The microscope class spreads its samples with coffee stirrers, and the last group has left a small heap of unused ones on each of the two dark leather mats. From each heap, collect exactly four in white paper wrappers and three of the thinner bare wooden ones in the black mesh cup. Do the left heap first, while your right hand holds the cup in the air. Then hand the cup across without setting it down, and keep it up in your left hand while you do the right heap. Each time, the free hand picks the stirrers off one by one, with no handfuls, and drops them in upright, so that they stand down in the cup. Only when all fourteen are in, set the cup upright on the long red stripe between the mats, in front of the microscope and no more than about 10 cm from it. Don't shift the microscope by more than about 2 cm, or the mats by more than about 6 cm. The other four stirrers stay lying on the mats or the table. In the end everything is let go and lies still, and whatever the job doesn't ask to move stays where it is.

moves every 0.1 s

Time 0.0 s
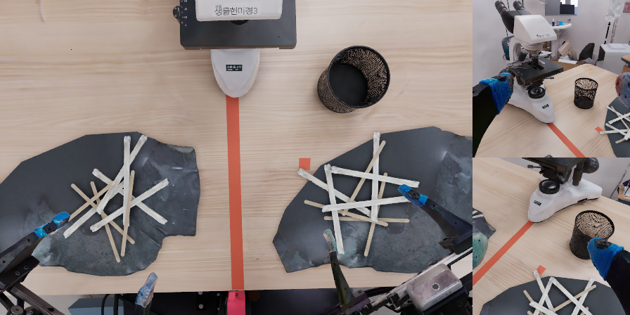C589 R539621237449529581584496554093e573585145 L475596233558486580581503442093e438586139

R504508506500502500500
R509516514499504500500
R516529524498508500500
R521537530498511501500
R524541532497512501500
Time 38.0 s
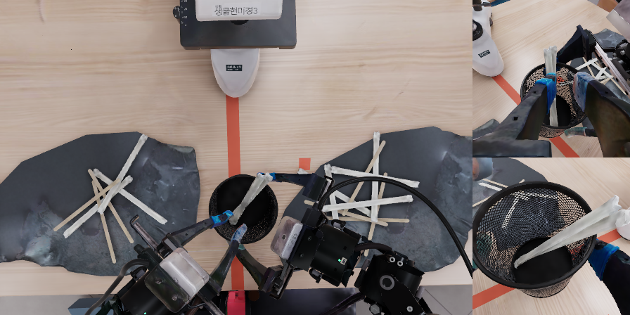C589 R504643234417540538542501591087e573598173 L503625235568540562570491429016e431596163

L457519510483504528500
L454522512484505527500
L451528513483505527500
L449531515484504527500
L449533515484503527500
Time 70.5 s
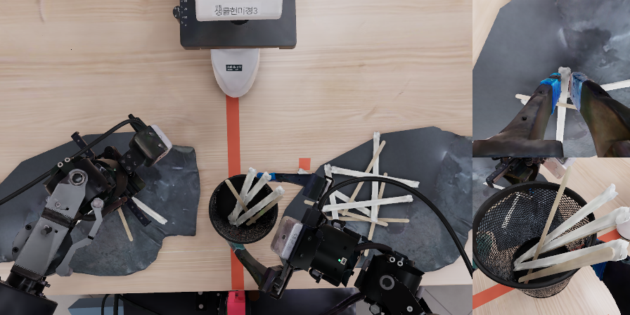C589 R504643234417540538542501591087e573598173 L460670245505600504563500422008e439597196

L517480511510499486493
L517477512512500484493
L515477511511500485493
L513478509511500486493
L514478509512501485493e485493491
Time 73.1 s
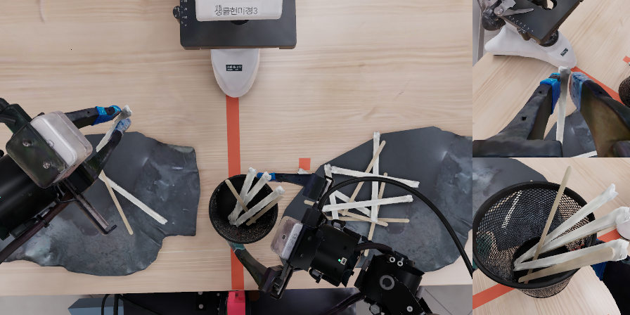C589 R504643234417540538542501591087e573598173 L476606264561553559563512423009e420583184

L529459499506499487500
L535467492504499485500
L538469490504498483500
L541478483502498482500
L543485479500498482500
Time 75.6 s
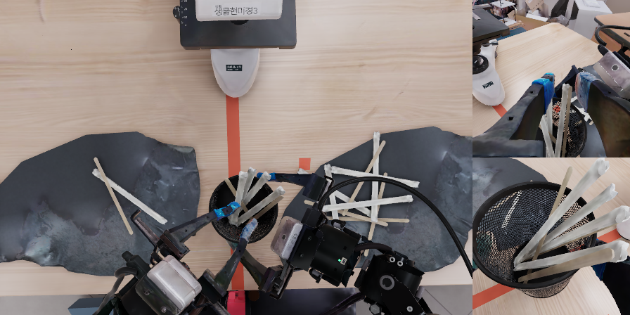C589 R504643234417540538542501591087e573598173 L508614238571516568570489430020e430595165

hold
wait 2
L492503494500504502500
L484507488500509505500
L473525487500515509540
Re507496507 L467538489501518510540
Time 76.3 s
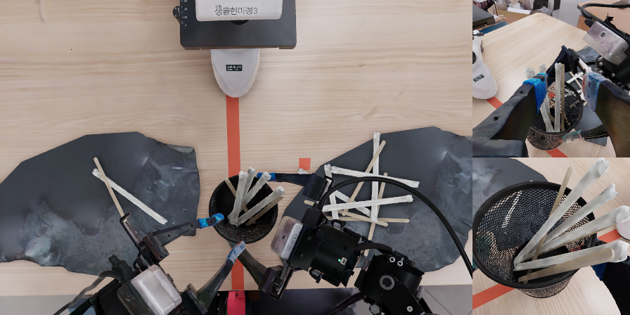C589 R504643234417540538542501591087e573598173 L502620232581521555558491419042e425590166

R498500500500498500490e508495511 L464552494501517512540
R496499500500494500490 L467553498501517512540
R494499500499491501490 L476550500500515510529
R493500500499489500490 L481543504501512508514
R494500501500491500490 L494530505501508505500
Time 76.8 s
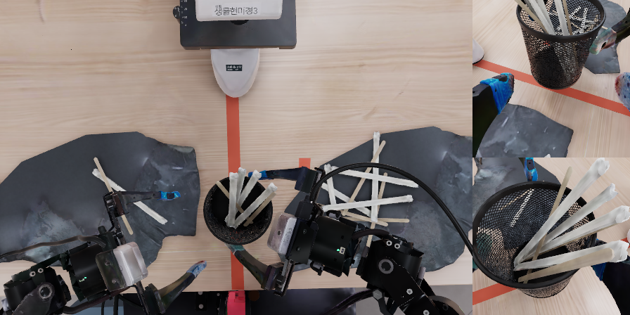C589 R502643234413540527530502595087e575597179 L490643229588535532534500406092e424590173

R494499501501493500490e506494520 L501523507501505504500
R496500500500496501490e506494515 L505510505501503501500
L503502504e500500509
R502501501 L501498503e498497506
L499499502
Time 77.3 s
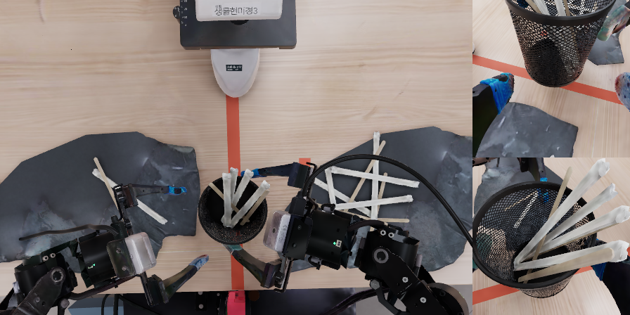C589 R500643234411540522525502597087e575596183 L491648230589536528531500405092e426592177

L499499503
L499499503
L499499502
hold
hold
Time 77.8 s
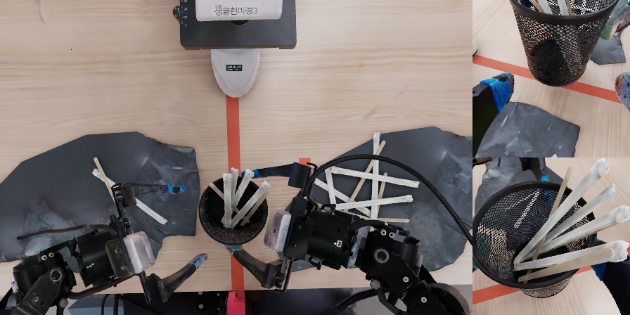C589 R500642234411540522525502597087e576595183 L491647230589536529531501405092e426593177

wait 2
L507503504
L513506508
L522508509
L523509507
L522508506e512507514
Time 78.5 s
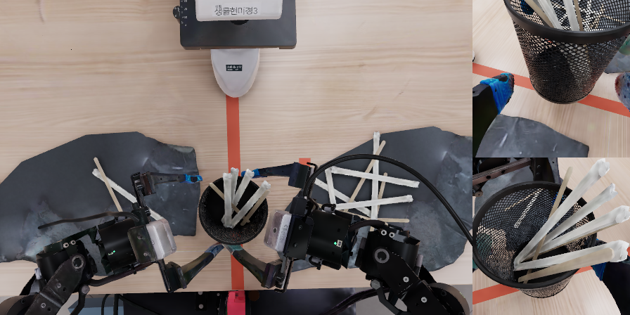C589 R500642234411540522525502597087e576595184 L498650234589536529531501405092e430596180

L513505503e505502513
L511505502
L510505502
L511505502
L510504501
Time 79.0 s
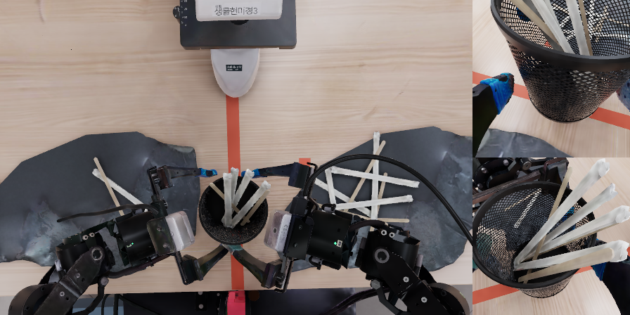C589 R500642234411540522525502597087e576595184 L502652236589536529531501405092e433597184

L509504501
L509504501
L509503502e504500509
L508503501e503500509
L505502500500501500460
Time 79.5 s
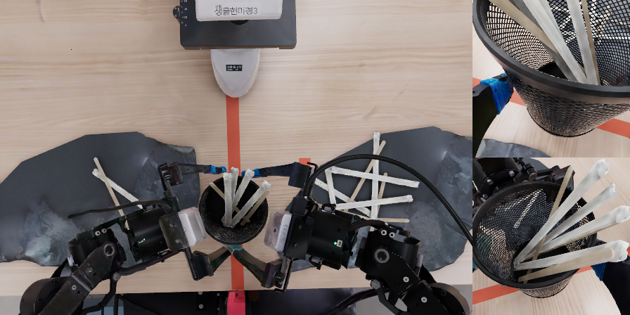C589 R500642234411540523525502597087e576595184 L505653237589536529531501405089e435598187

L503501499500501500460
L501501500500500500460
L501501500500500500460
L501501500500500500460
hold
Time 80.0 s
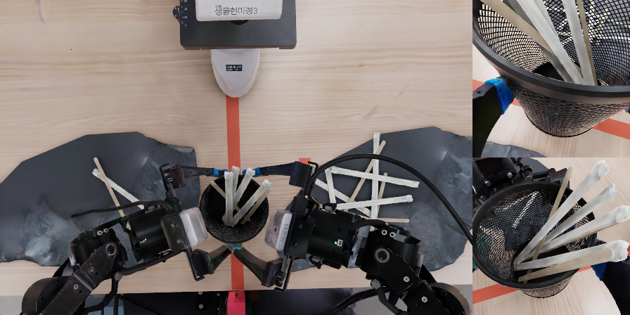C589 R501643234411540523526502597087e576595184 L506653236589536529530501405085e435598187

hold
hold
hold
R499500499500500500514
R500500500500500500507
R500500500500500500506
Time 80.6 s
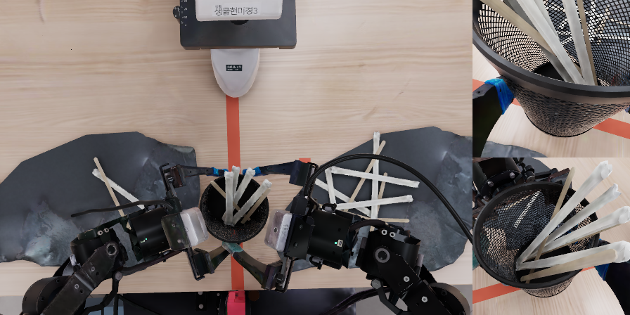C589 R501643234411540522525502597092e576595184 L506654237589536529530502405085e435598187

hold
hold
hold
R506498499
R512495497
R526489493
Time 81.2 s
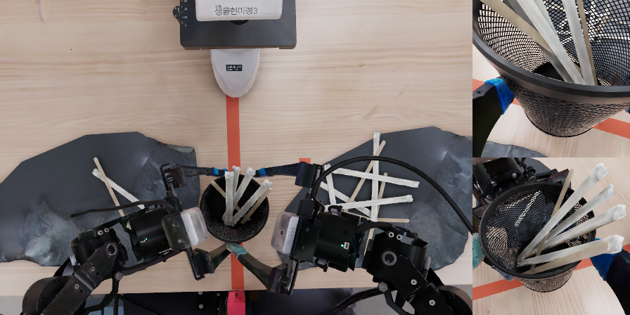C589 R503641233411539522525502597092e578593183 L506654237589536529530502405085e435598187

R537484490e530470495
R539491493497499485500e531464501
R535502496493498470500
R532505507493496466460 L499500500
R536510512493496464460 L498500500500499500490
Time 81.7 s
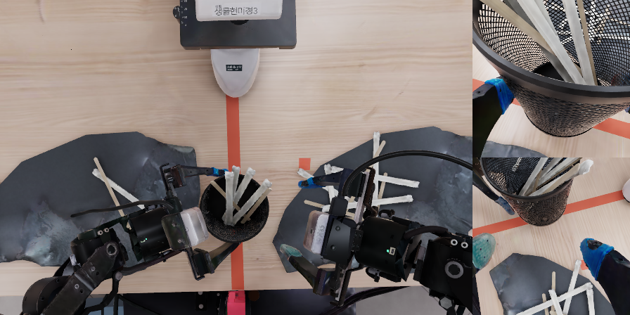C589 R523642232433573515524502597070e588582185 L506654237589536529531501405085e435598187

R541516517493497463460 L497500499500497500490
R539519517493497464463 L495500498500496500490
R538523518492497465475e485505535 L494501497499496500490e494497497
R539525519492498465489e480504538 L493502498499496501490e494496498
R536525518493498468500 L495502496
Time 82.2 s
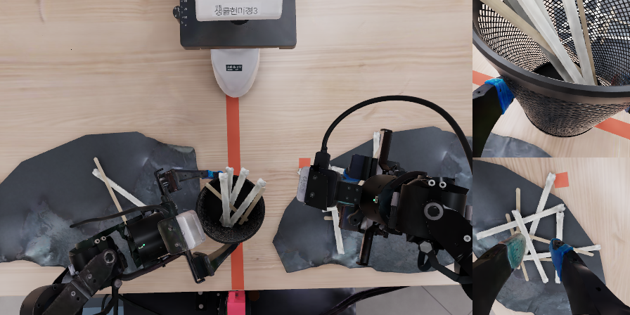C589 R543652240489599502519500598023e582583199 L504654236587536534536501407085e434598186

R530525516494499473500 L496500498501499500490
R522524510496499481500 L497501498
R515522506497500488500 L498501499
R508513502498500494500e492500509 L498502498
R504505502e498497506 L498502498
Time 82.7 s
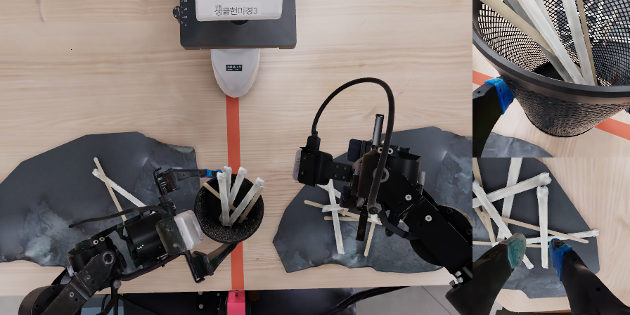C589 R551661244513599497517501599023e573587206 L504653237587535535537502407085e433597186

R503500503 L498502498
R502500502 L498502498
R502500501
R502500502
hold
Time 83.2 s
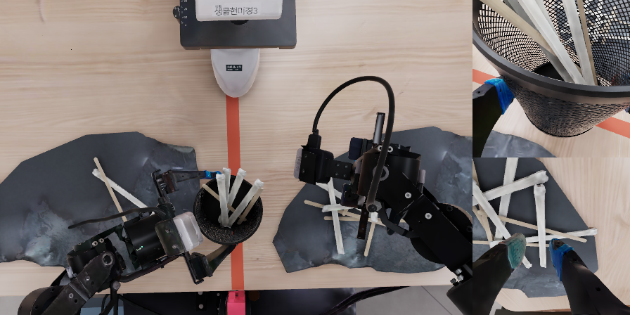C589 R551661244513599497517500598023e573586207 L504653236587536535537502407085e433597185

hold
hold
hold
R498505500
R496510501
R497513500
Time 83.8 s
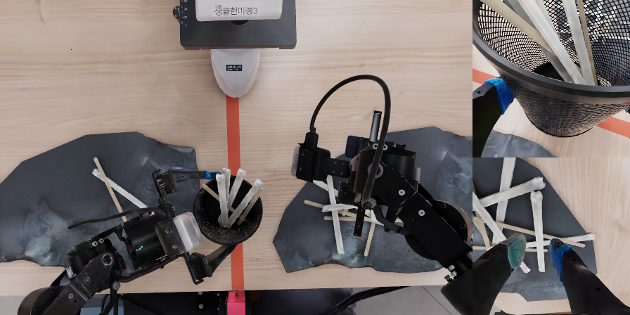C589 R550663245513599498517500598023e571587207 L504653236587536535537502407085e433597185

R498514499
R500514498
R500514497
R501510497
R501509497
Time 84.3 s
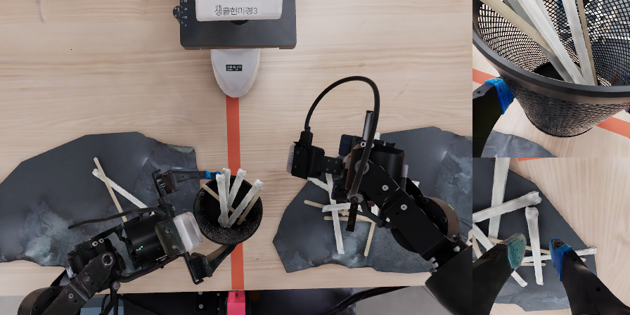C589 R550668246513599498518499598023e568589208 L504653236587536535537502407085e433597185

R501509497
R501510496
R501508496
R501508496
R500509497
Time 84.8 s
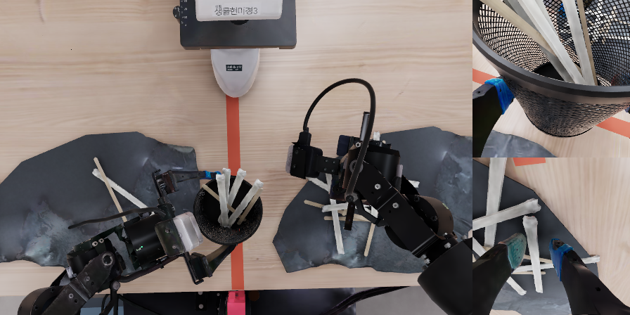C589 R549672246513599498518499598023e566590209 L504653236587536535537502407085e433597185

R501506497
R501503497
R501503497
R501503497
R501503496
R501503497
R501503497
R501503497
R501503497500500500477
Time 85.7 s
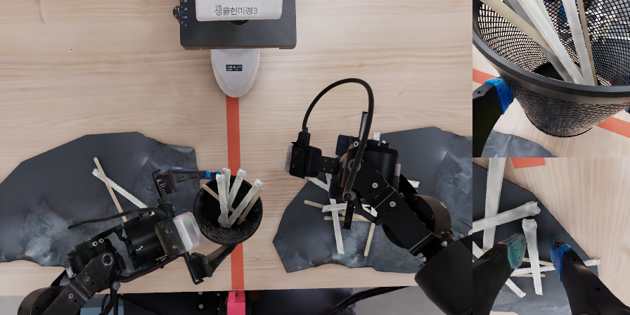C589 R549672245513599497517501599017e566590209 L504653236587536535537502407085e433597185

R501503497500500500477
R502503501502501500489
R503502500502502499493
R503501498501501499493
R502502498500501499493
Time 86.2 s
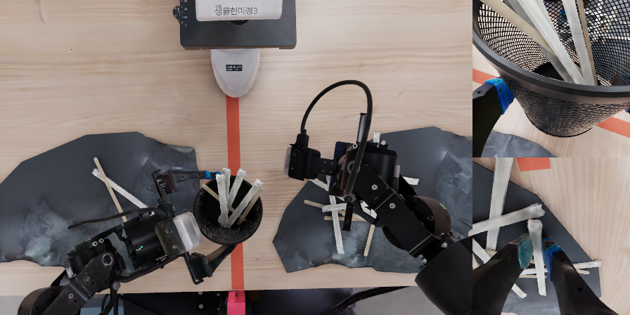C589 R549672245512599498516500599008e567590208 L504653236587536535537502407085e433597185

R503495498501502501493
R503487498502502503493
R501477499503503506493
R496472499504504508493
R494473500505503508493
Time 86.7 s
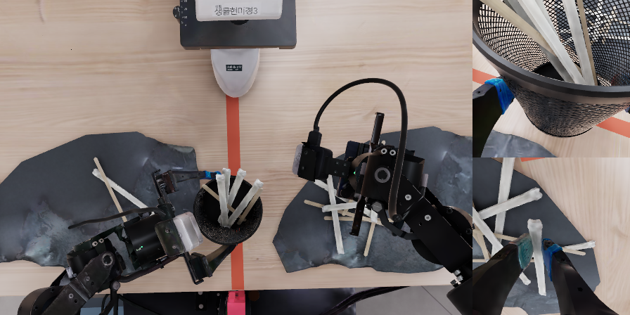C589 R549663245504600502522497598008e574587206 L504653236587536535537502407085e433597185

R493475499505502508493
R496486498502501505493
R499495498
R500500497
R500500498
R500500498
R500500498
R500500498
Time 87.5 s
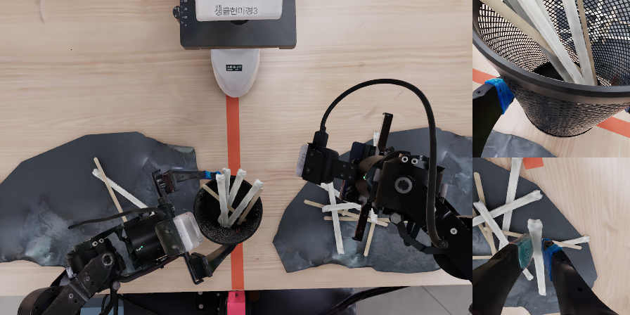C589 R547659245498600505523495597008e578584203 L504653236587536535537502407085e433597185

hold
hold
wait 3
R498485500503503505507
R495470500505505510500
R486453503508507516500
